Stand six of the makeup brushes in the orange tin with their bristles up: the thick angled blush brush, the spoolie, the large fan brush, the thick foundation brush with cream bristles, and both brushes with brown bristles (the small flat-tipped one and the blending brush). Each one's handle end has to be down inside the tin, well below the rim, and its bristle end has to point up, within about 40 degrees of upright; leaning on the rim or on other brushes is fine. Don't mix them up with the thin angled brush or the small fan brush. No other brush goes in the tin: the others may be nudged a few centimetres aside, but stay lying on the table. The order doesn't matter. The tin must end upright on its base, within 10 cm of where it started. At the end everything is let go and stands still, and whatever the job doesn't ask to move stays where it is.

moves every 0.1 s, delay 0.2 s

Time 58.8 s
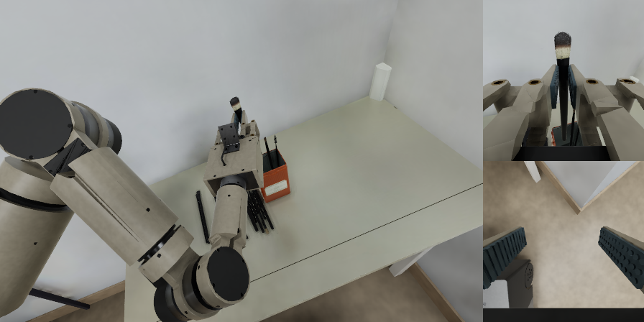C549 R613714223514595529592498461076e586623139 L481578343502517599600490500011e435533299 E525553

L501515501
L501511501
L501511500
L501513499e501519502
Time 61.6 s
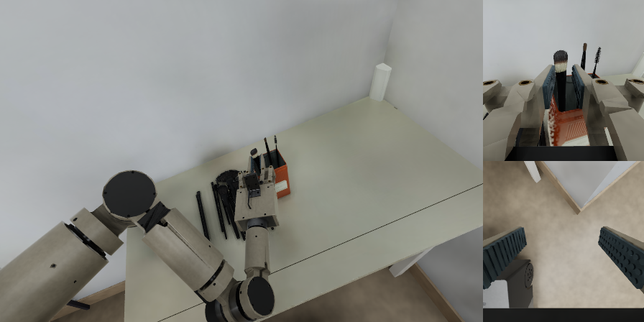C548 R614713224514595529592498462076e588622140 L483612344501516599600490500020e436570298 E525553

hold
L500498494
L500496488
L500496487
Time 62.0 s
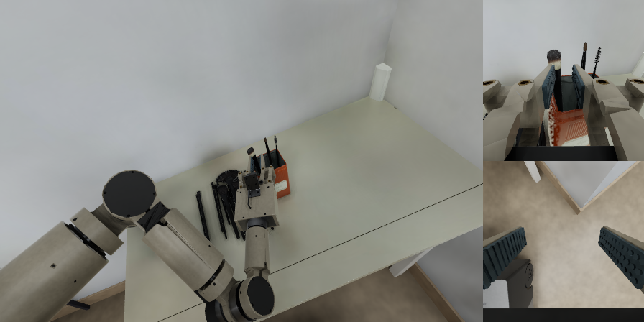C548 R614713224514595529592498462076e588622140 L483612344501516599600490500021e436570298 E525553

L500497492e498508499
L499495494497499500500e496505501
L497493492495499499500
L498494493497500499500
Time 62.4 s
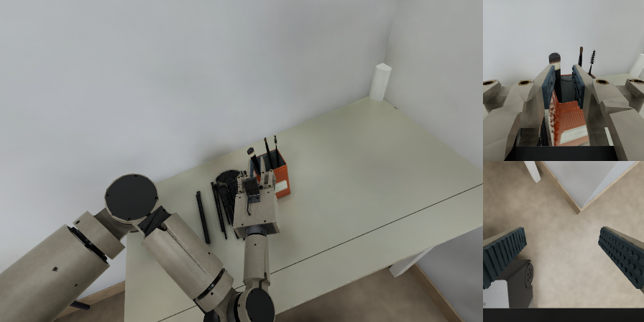C549 R613714223514595529592498461076e586623139 L482611339501517599600490500021e435572297 E525553

L498493494497500500500
L497491493495499500500
L496490493494499499500
L496489493494499499500
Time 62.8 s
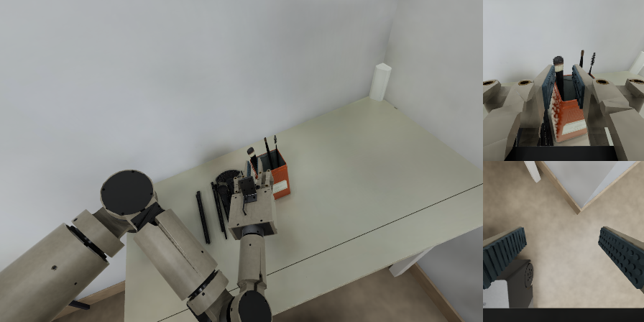C548 R614713223514595529592498462076e588622140 L482607337500523597599490502021e435570299 E525553

L496489493494499499500
L497490493495500499500
L499495497
Le502494500
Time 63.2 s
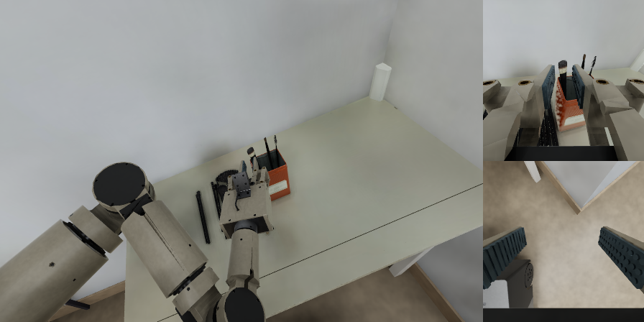C548 R614713223514595529592498462076e588622140 L480602333499532595599489504021e434567300 E525553

Le502495500
hold
hold
hold
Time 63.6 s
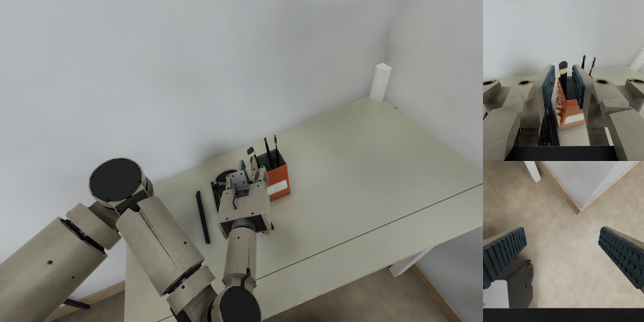C548 R614713223514595529592498462076e588622140 L480602333500533594599489504021e434565301 E525553

hold
L497505500497499501500e499501501
L490519501490496502500e494502504
L482536500481493503500e486505508
L476548495473492502500e479507512
L474554485466491501500e473509514
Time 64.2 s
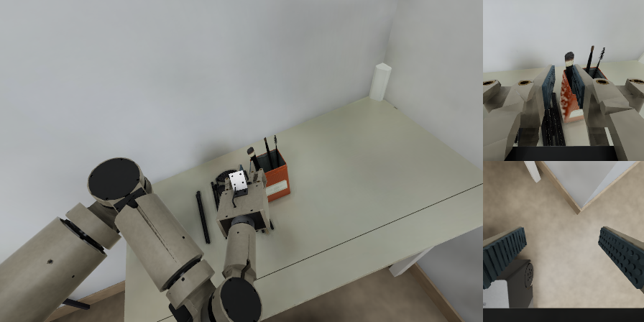C548 R614713223514595529592498462076e588622140 L477608333495543590599492510021e432566302 E525553

L477553473462491499500e470510513
L483547461460492495500e468511512
L490535454461493492500e467511511
L498521454465493490500e469510508
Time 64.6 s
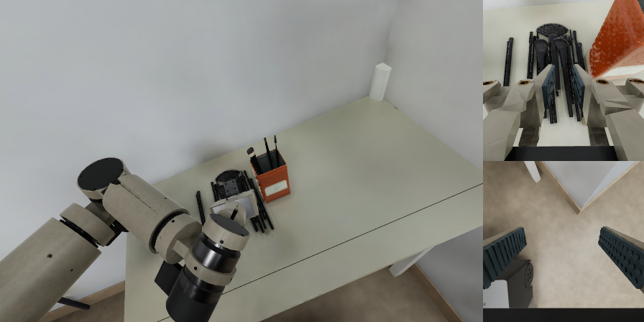C549 R613714223514595529592498461076e586623139 L466631323486583554597501523021e420571307 E525553

L503509459471494489500e474509506
L505501469478496491500e479507504
L504498482487498494500e488504502
L501499494496499498500e495502501
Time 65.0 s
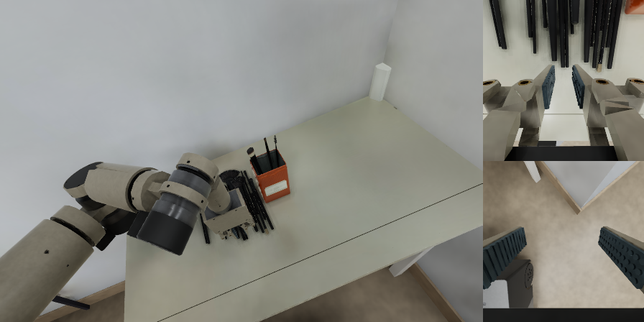C549 R613714223514595529592498461076e586623139 L465639305497600507595501531021e408575310 E525553

hold
hold
hold
hold
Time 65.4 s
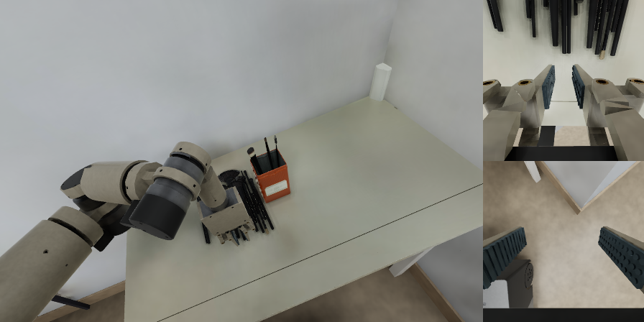C548 R614713224514595529592498462076e588622140 L467638302500600500595500532021e407575311 E525553

L500506500500500500494
L500512500500500500494
L499513500500500500495
L499512500
L500511500
L500510500
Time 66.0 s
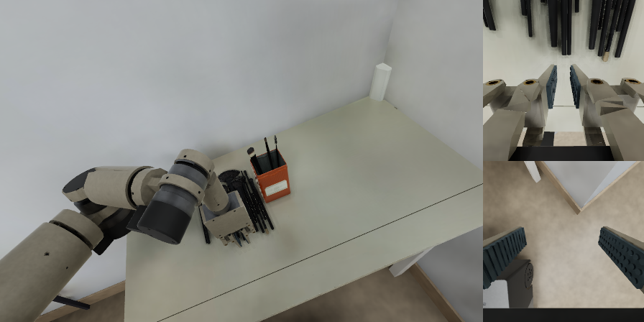C548 R614713224514595529592498462076e588622140 L467642302500600500595500533015e406577310 E525553

L499508500
L499507500
L499505500
L499504500
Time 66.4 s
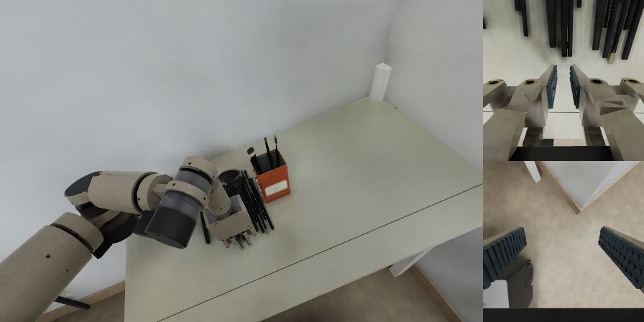C548 R614713224514595529592498462076e588622140 L467646302500600500595500533015e405579309 E525553

L500505500
L500506500
L500505500
L499504501
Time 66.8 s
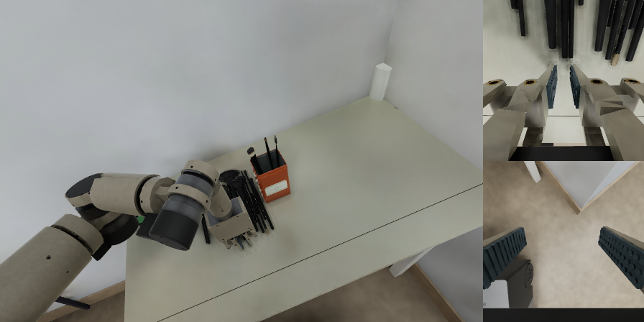C548 R614713224514595529592498462076e588622140 L467648302500600500595500533015e405580309 E525553

L499504501
L499502502
L499501503
L499500503
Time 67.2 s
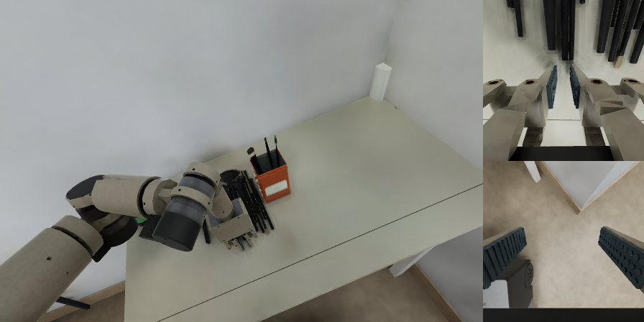C548 R614713224514595529592498462076e588622140 L467650303500600500595500533015e405581309 E525553

L499500502
L499500502
L499500503
L499500503
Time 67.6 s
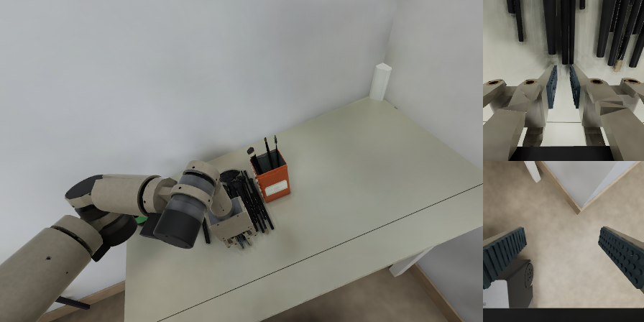C548 R614713224514595529592498462076e588622140 L466650304500600500595500533015e404581309 E525553

L499500502
L499500502
L499500502
L499500502
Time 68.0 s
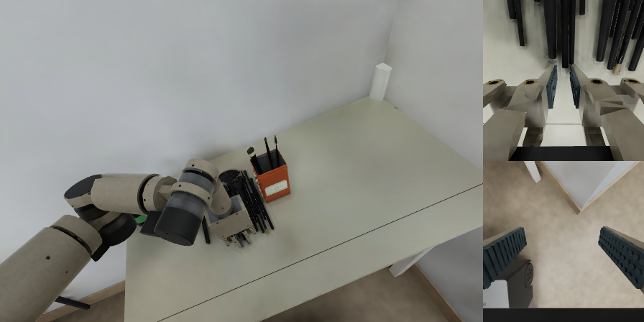C548 R614713224514595529592498462076e588622140 L466650305500600500595500533015e404581309 E525553

L499500502
L499500502
L499500502
hold
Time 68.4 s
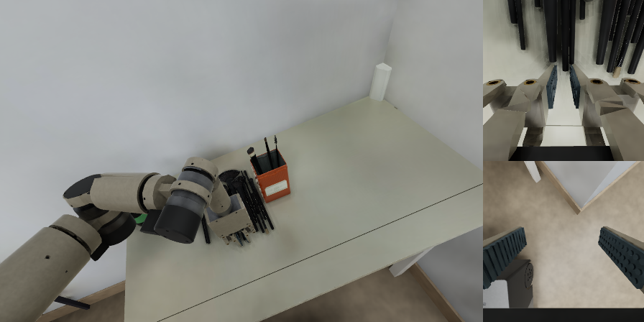C548 R614713224514595529592498462076e588622140 L466650306500600500595500533015e403580309 E525553

L500500501500500500484
L500500500500500500484
L500500500500500500493
L500500500500500500494
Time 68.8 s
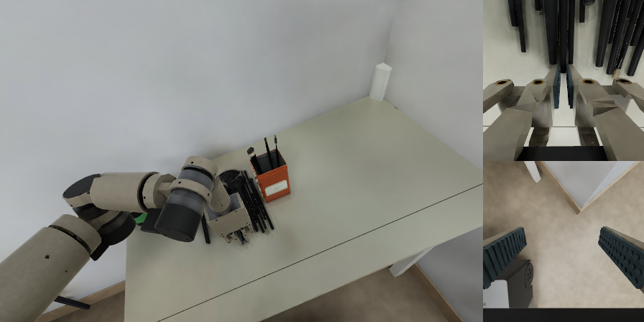C548 R614713224514595529592498462076e588622140 L466650306500600500595500533007e403580309 E525553

L500500500500500500494
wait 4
L502500494
L503500488
L503501486
L503501487
L503500487
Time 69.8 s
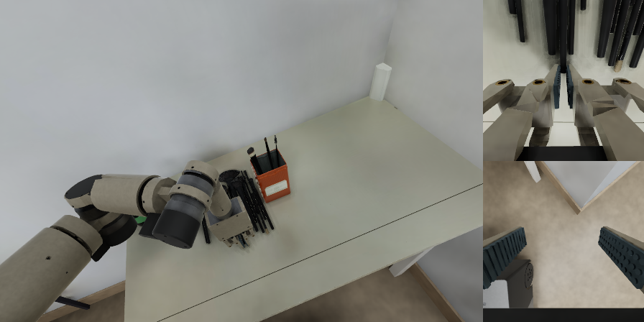C548 R614713224514595529592498462076e588622140 L466650303500600500595500533007e404581309 E525553

L504500486
L504501486
L503501487
L504500487
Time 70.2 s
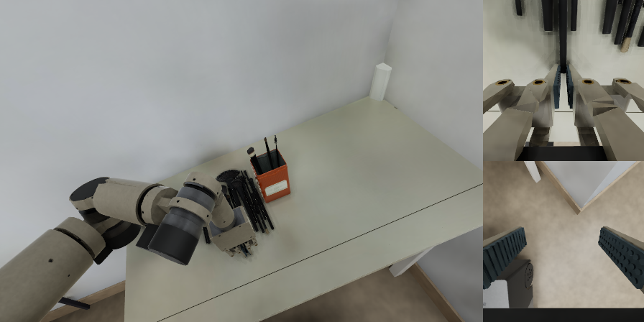C548 R614713224514595529592498462076e588622140 L468650297500600500595500533007e407582308 E525553

L504500486
L504500486
L505500487
L505500487
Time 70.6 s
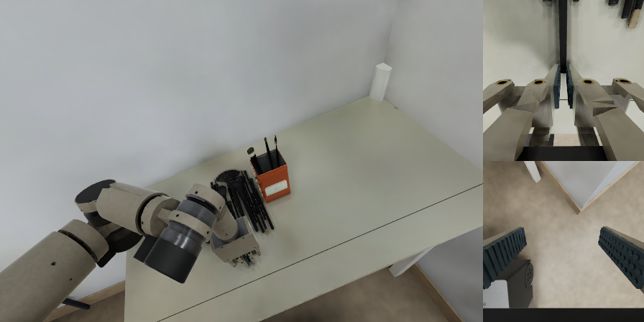C548 R614713224514595529592498462076e588622140 L470650292500600500595500533007e409583306 E525553

L504501487
L504501486
L504500487
L504500488
